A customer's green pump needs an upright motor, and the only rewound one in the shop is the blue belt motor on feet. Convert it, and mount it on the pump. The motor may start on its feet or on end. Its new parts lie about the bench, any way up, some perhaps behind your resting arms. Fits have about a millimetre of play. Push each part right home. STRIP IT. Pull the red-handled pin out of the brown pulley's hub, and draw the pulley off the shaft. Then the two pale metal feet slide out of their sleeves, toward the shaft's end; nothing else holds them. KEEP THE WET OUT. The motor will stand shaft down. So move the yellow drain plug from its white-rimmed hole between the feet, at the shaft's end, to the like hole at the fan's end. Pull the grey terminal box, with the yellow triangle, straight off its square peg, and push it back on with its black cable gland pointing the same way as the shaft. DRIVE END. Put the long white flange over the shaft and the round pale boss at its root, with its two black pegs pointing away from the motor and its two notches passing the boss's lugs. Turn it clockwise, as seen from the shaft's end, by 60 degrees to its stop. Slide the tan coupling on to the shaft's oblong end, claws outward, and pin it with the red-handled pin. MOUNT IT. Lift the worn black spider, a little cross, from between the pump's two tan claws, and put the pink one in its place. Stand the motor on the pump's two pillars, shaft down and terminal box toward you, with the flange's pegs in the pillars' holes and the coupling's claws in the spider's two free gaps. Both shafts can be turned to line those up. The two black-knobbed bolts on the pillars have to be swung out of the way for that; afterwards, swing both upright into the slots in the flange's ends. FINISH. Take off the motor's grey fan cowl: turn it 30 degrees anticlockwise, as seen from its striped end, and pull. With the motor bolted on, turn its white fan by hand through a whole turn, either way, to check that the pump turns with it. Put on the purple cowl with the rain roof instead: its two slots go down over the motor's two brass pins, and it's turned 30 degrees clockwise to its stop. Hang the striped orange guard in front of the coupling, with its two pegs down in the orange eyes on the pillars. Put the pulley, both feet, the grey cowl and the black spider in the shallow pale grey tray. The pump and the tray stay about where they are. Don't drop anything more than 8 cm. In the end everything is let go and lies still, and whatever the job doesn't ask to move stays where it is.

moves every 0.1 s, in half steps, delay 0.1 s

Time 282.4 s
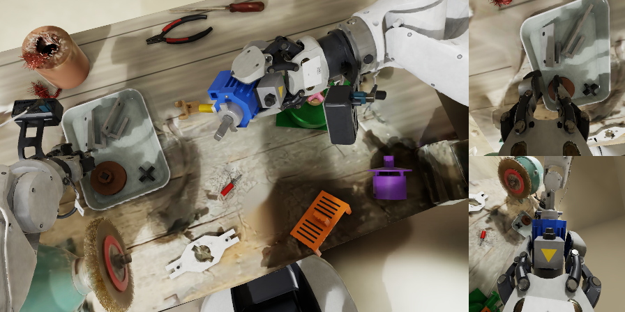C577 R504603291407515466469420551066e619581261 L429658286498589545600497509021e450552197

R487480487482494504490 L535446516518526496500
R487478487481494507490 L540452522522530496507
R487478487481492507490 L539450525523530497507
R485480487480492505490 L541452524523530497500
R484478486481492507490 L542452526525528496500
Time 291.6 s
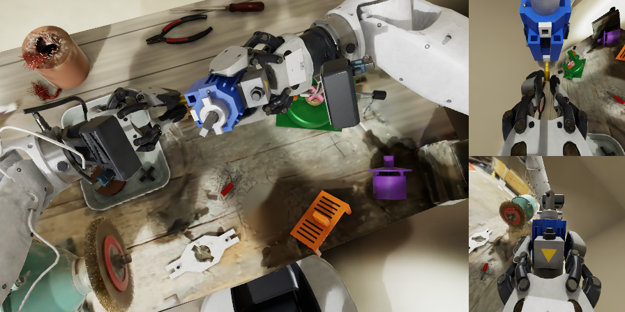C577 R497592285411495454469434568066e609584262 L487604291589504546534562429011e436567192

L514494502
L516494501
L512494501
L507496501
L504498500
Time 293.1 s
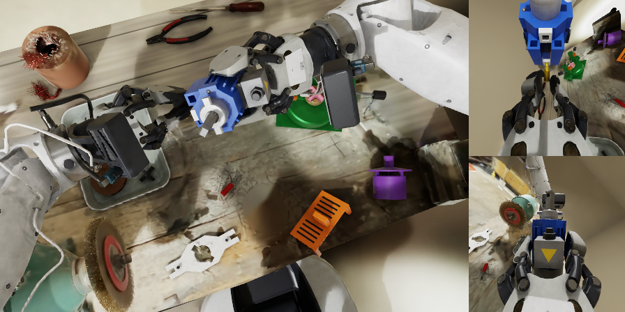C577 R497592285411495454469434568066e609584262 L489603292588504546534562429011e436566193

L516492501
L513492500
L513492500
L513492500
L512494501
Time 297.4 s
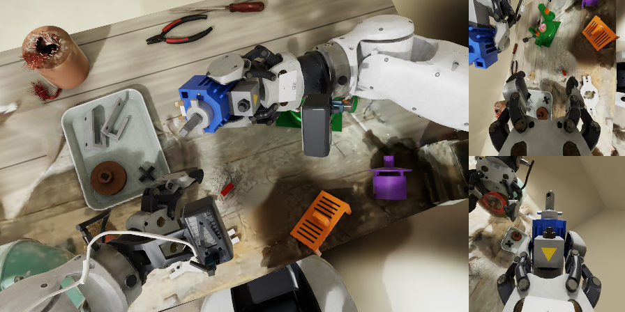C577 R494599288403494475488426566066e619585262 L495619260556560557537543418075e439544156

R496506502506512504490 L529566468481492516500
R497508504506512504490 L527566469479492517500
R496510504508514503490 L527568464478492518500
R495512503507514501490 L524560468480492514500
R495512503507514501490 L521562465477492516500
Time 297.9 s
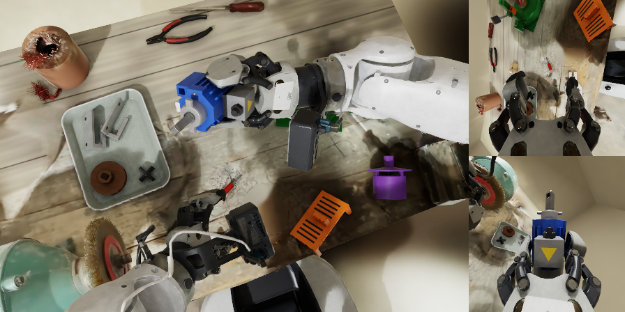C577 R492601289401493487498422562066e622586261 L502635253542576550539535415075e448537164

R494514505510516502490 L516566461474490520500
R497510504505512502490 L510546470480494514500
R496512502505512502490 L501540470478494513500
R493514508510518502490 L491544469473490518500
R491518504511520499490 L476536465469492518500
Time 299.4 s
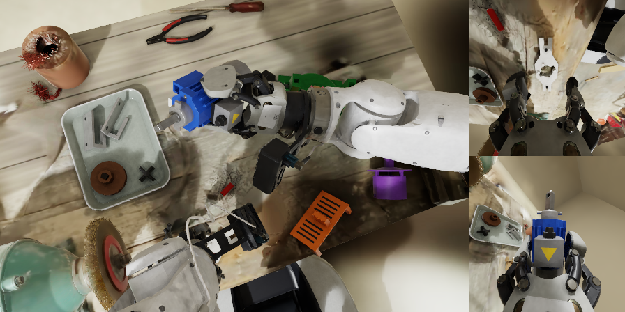C577 R489607292401492510512415550066e624586261 L494659236512599507547501412075e464534185

L492518497496498502500
L491516496
L491516496
L491516496496500502500
L494510496
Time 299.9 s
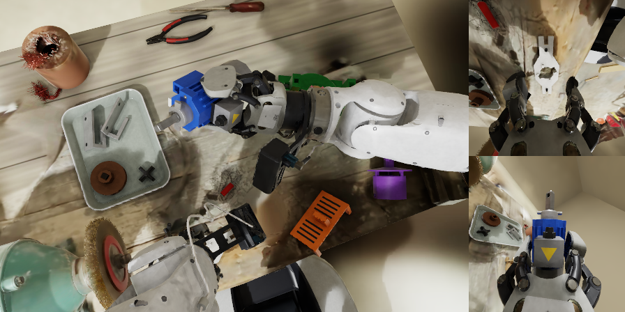C577 R489607292401492510512415550066e624586261 L493663236512599506547500412075e464535188

L493504499
L493502499
L495502498
L495502498
L495502498
L495502498
L495502498
L495502498
L497502499
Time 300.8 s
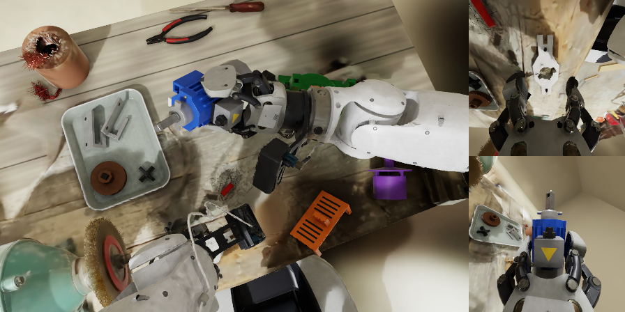C577 R489607292401492510512415550066e624586261 L492663236511599505547499412075e464536189

hold
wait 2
L496514500
L495524498
L496528497
L499516498
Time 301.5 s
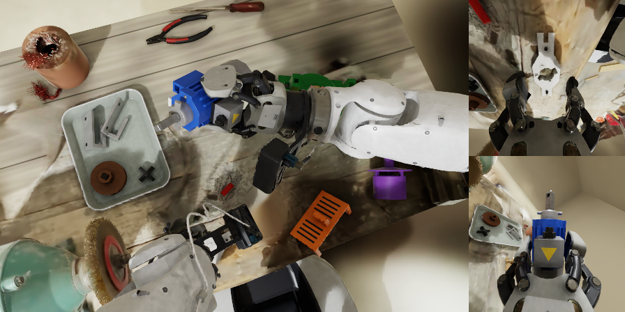C577 R489607292401492510512415550066e624586261 L492666236511599505547499412075e464537191

L497514499
L498514501
L497516499
L499514498
L499510498
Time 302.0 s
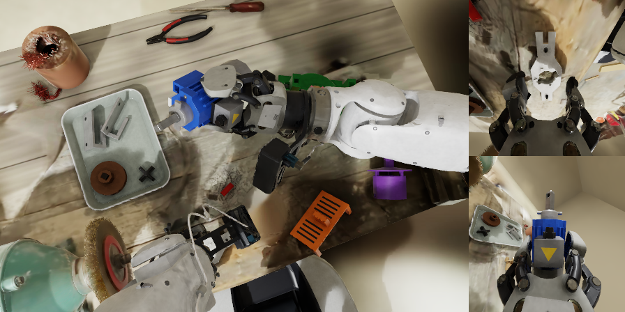C577 R489607292401492510512415550066e624586261 L491670235511599505547499412075e463539194

L500510500
L501510502
L500508500500498500460
L500504500500498500460
L500500500500500500460
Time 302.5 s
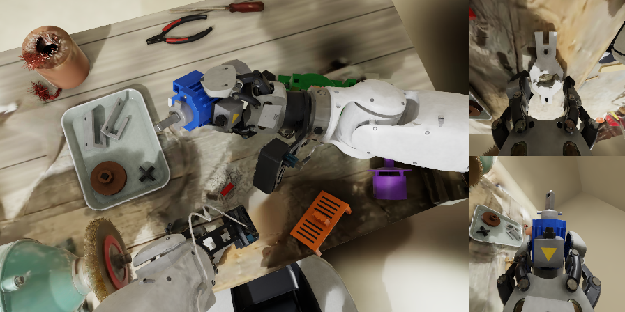C577 R489607292401492510512415550066e624586261 L491672236511599505548499412061e463540195

L500500500500500500460
L500500500500500500460
L500500500500500500460
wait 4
L505454497501496497490
L510406497503492496490
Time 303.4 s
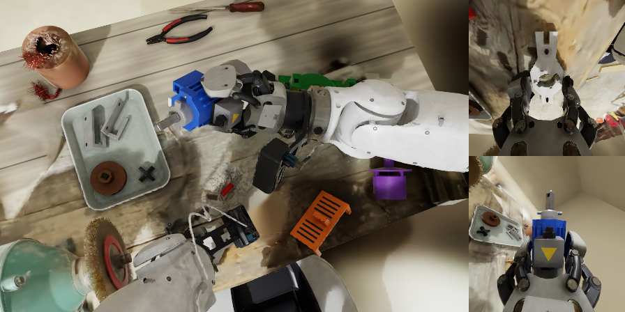C577 R489607292401492510512415550066e624586261 L491671235511599504549498413059e464539193

L524386504509482491490
L536390500512472487490
L542398495511468486490
L543400496510468484490
L540402495509468482490
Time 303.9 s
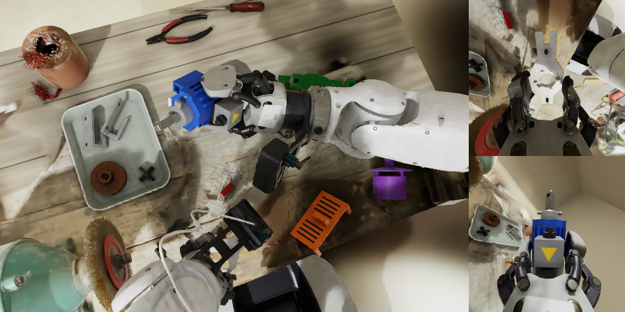C577 R489607292401492510512415550066e624586261 L499646234519597512567496426059e465529172

L540400495509468482490
L536406500509468482490
L529412504509468482490
L516422510508468480490
L510428515508470480490
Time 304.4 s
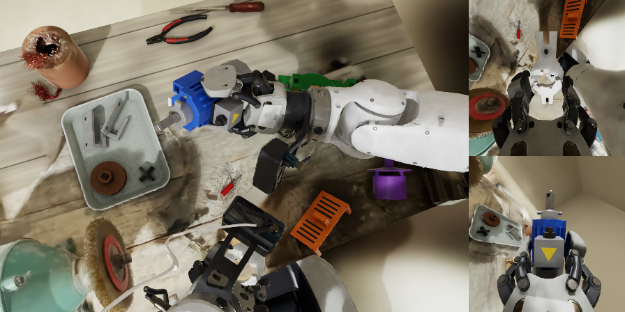C577 R489607292401492510512415550066e624586261 L508623234530592525585486450059e465527151

L496436524507468479490
L489440528508468476490
L479450533507470474490
L474454538505470475490
L466460544504470473490
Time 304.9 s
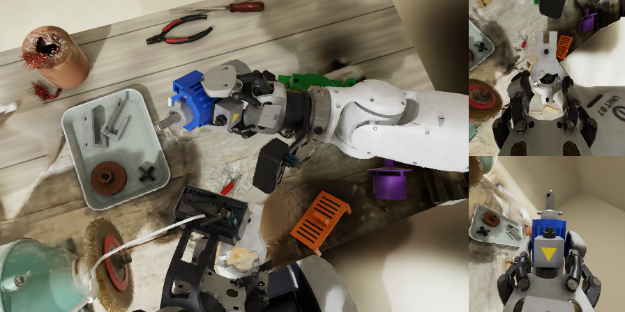C577 R489607292401492510512414550066e624586261 L505608241539584539592469474059e460530142

L461464547506470472490
L453472548504470471490
L451476549504472471490e477512507
L467486532503484483490e487506506
L467488532503484483490
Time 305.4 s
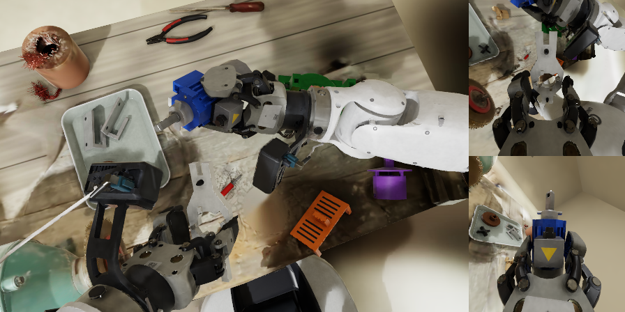C577 R489607292401492510512414550066e624586261 L495601252546572552586449495059e454533142

L459482543503478474490
L467486532502484481490
L467488532502486481490
L459482543502480472490
L465488533501484479490
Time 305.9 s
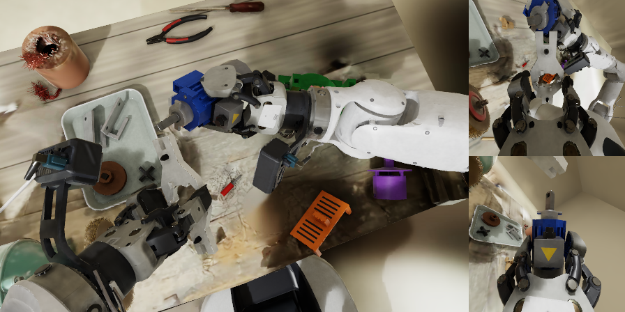C577 R489607292401492510512414550066e624586261 L487597261550562560575434506059e449536145

L465488533499486480490
L457482544500482473490
L466488530502488481490
L468490534501488479490
L463484547501484470490
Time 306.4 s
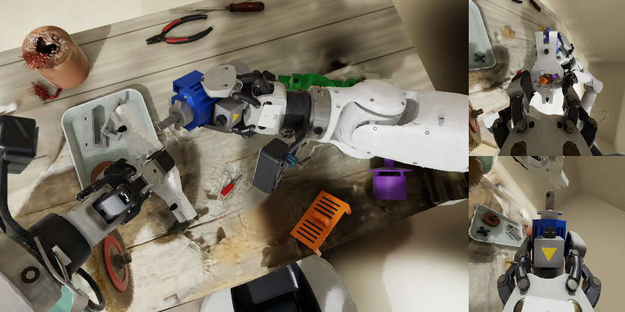C577 R489607292401492510512414550066e624586261 L477593270553553567560421515059e444540149

L469492536501488479490
L499510530500494491490
L521516532
L524520530499500498490
L519516524
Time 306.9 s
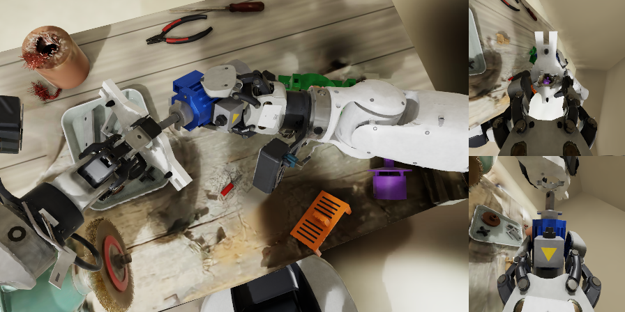C577 R489607292401492510512414550066e624586261 L475594278554546570548414519059e441542156

L513512518501500497490
L512510514
L511508513
L513506512
L510504511
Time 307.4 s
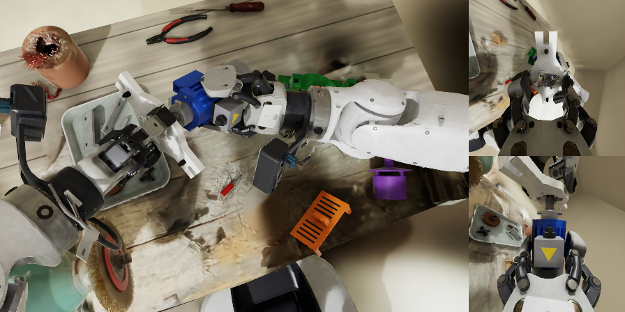C577 R489607292401492510512414550066e624586261 L479597282555545570547414519059e442542161

L509506509
L507506510
L506504508
L504500504
hold
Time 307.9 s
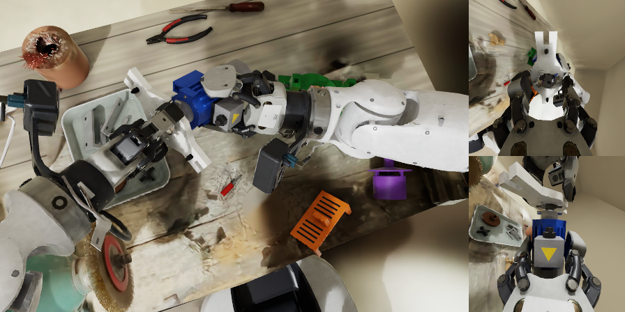C577 R489607292401492510512414550066e624586261 L481599284555545570547414519059e442541164

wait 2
L506500504
L510504506500498500490
L511506504
L511508504
L510508506
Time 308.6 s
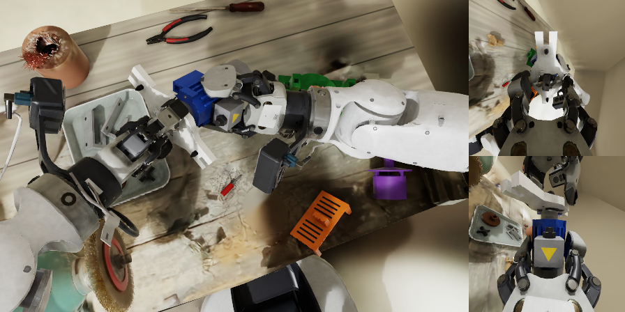C577 R489607292401492510512414550066e624586261 L482599286554545571547414519059e443541165

L508508507
L504504504
hold
hold
hold
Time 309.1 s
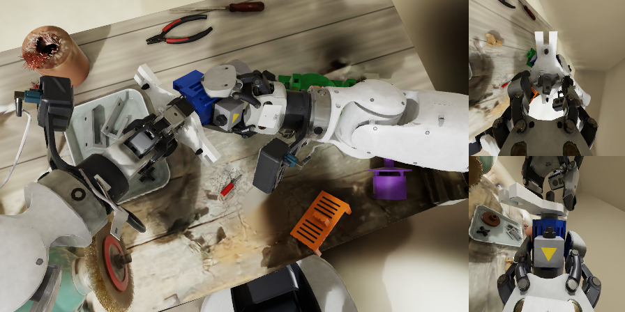C577 R489607292401492510512414550066e624586261 L483600286554545571547414519059e443541167

L502502504
L506504508
L507506510
L507506510
L504504504
hold
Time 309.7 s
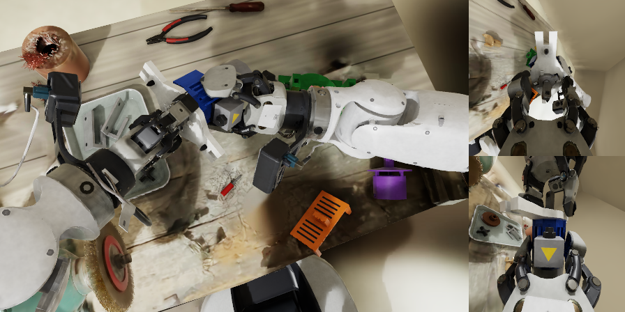C577 R489607292401492510512414550066e624586261 L485601288554545571547414519059e444541169

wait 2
L500500500507506505490
L500500500513512507490
L498500501514512506490
L497500499514512506490
L497500499518514513490
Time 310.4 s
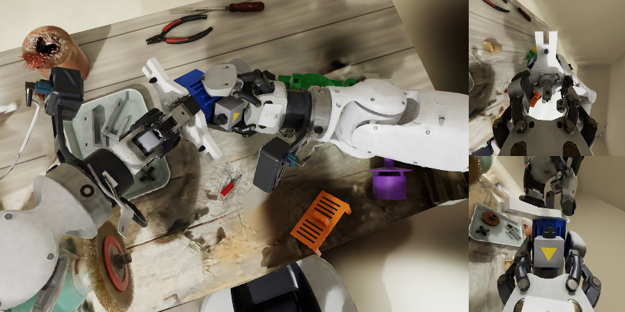C577 R490607292401491510513414550066e624586261 L485601288557542571552415508059e443542170

L498500501521516519490
L500500500521518521490
L500500500522518522490
L498500501522518522490
L498500501522518522490
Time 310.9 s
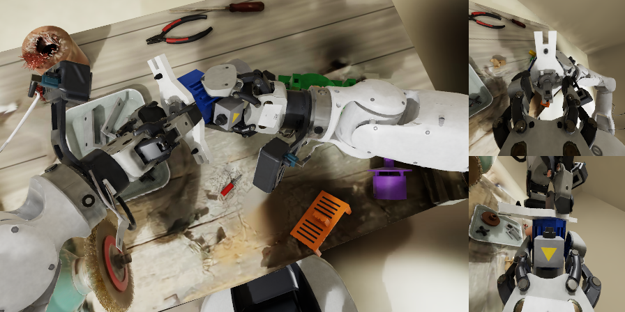C577 R489607292401492510513414550066e624586261 L486601288561539569566427483059e443542171

L499500503522516522490
L499500503522516522490
L500500500522518522490
L498500501521518521490
L498500501521516521490
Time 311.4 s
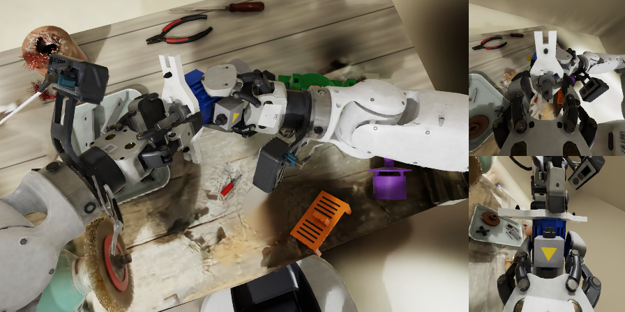C577 R489607292401492510513414550066e624586261 L486600288564538567574448458059e444542173

L498500501522516522490
L498500501522518522490
L499500503522518522490
L499498503513508512490e484514499
Le487512496
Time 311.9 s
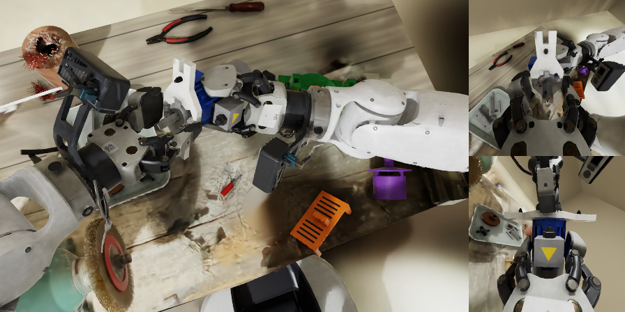C577 R489607292401492510513414550066e624586261 L487601287567538564574473439059e444543174

hold
hold
hold
L498500501500500500518
L498500501500500500518
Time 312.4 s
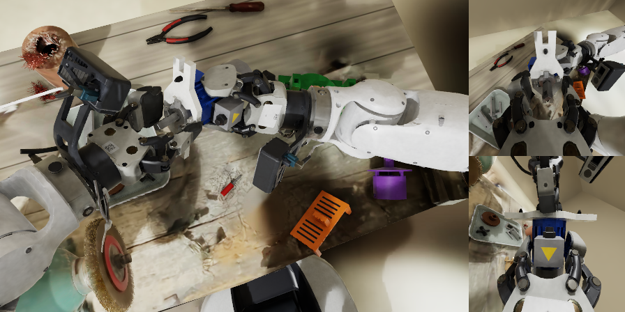C577 R489607292401492510513414550066e624586261 L487600287567538564574473438059e442544174

L498500501500500500516
R504500507
R504500507
R504500507
R503500505
R503500505 L481486480
R502500504 L463472462
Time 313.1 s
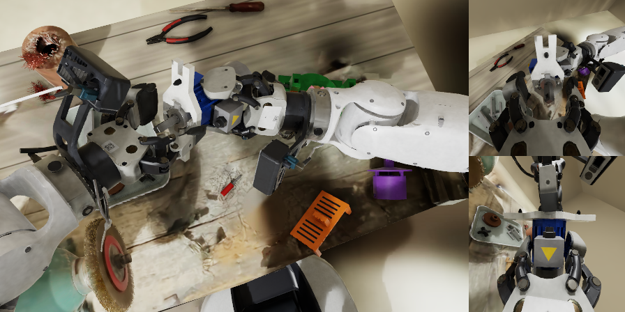C577 R489607291401492510512415550066e624586261 L486600287567538564574473438075e442544173

R502500504 L454460458
R502500504 L450490467503504510500e471520456
R502500504 L445520479504508518500e468530476
R500500504 L456542502505510520500
L472558521504510521500
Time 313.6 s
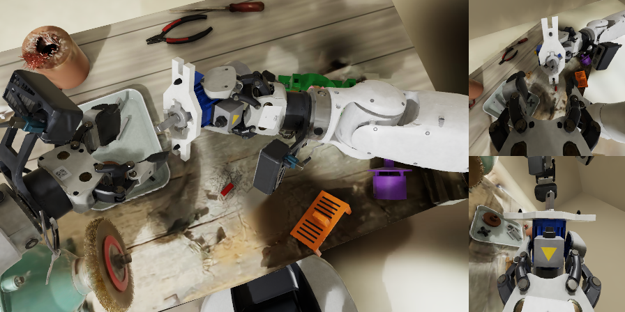C577 R489607291401492510512415550066e624586261 L474600279566543562573481435075e437548165

L483564524501510520500
R506500499504496500490 L485566523501512520478
R512502496509492500490 L484568526502512521478e488532544
R513502500511492499490 L484566526501512520486e489534541
R514502502513492498490 L487564527503512519500
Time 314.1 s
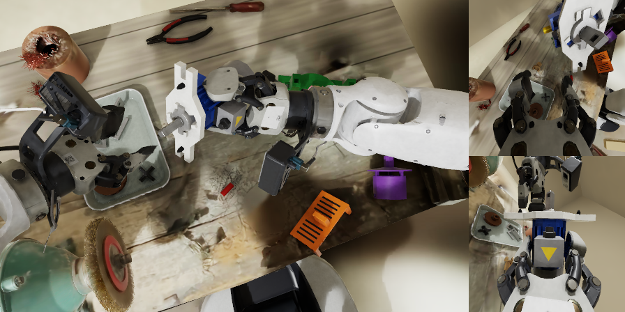C577 R491607290401491506511412547066e624586261 L469616285563554556568497427055e435553175

R516500501513490500490 L489566528504514522500
R516502501512492501490 L494556523503512519500
R516502501512492501490 L497554526501514520500
R517502498513490500490 L500562531502518526500
R513500503510494502490 L503546523502514517500
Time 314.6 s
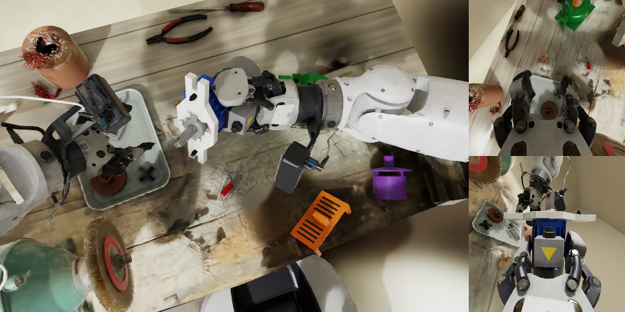C577 R494608289401491495507408537066e625586261 L466632291557565550558511419054e436559186

R514500502510494502490 L508542525503514519500
R519502497514490502490 L510550533504518525500
R522504500517488503490 L525552537503522528500
R521502503517490503490 L526550538504522530500
R513504503510494502490 L531546540504522530500
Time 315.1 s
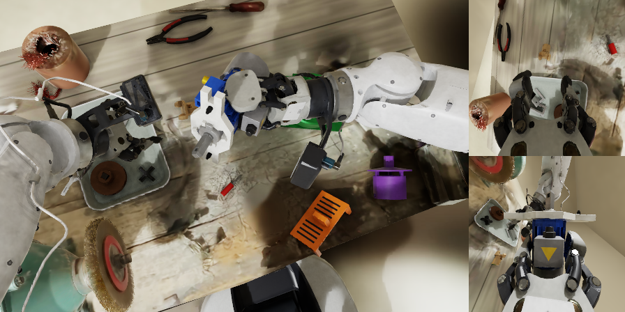C577 R498607288402490485506404526066e625586260 L468645298549576543540524412054e442563198

R504504503 L531542536502522526500
L522526522501514515500
L518524518502508508500
L515526517501506506500e529508526
L519526515500504504500e529508526
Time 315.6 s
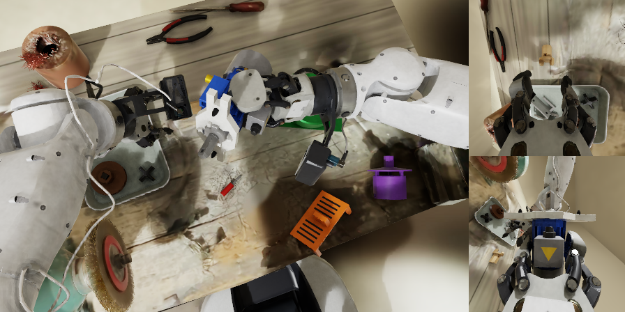C577 R499608289402490483506403523066e625587260 L473654304542582539524531408054e449567208

L511522513500504504500
L509518509
L510514506499502503500
L510512506
L510510506501504502500
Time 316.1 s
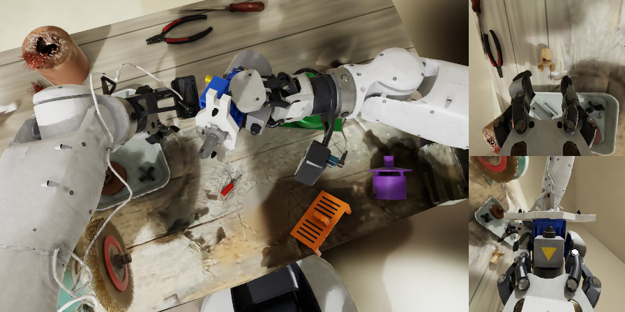C577 R499608289402490483506403523066e625587261 L476658307540584537521531407054e454569212

L510512506
L511510508501502502500
L507506505e513498509
L505500502
hold
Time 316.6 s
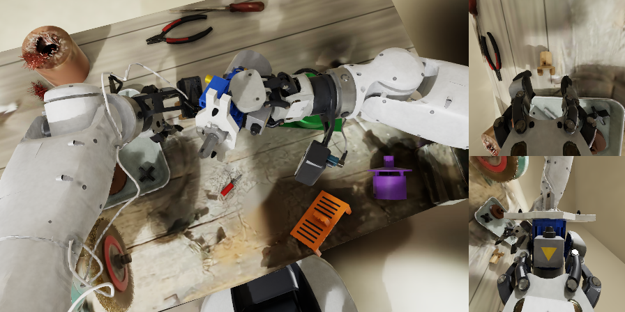C577 R499608289402490483506403523066e625587261 L477661308540584537520532407054e455571214

L504496503
L504498500
L504498500
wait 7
L506514508
L511524513501498502500
